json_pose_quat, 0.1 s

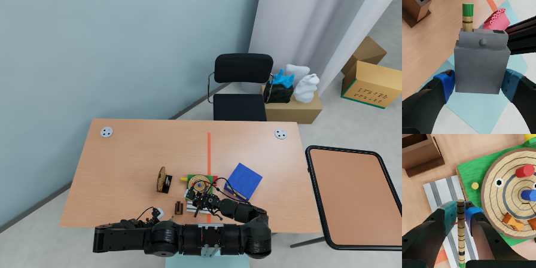R 229 69 82, 26 44 -86, 92 -37 9, 7. L 79 200 115, 9 -70 -71, -62 -60 51, 46. Camera -84 30 1320, 51 1 -86, 1 -100 0
{"right": {"position": [0.229, 0.069, 0.082], "rotation": [0.110, -0.793, -0.549, -0.241], "gripper": 0.007}, "left": {"position": [0.079, 0.200, 0.115], "rotation": [0.344, 0.878, -0.288, 0.165], "gripper": 0.046}}

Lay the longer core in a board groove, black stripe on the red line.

{"right": {"position": [0.228, 0.090, 0.059], "rotation": [0.041, -0.734, -0.653, -0.182], "gripper": 0.000}, "left": {"position": [0.078, 0.201, 0.115], "rotation": [0.345, 0.878, -0.288, 0.165], "gripper": 0.003}}
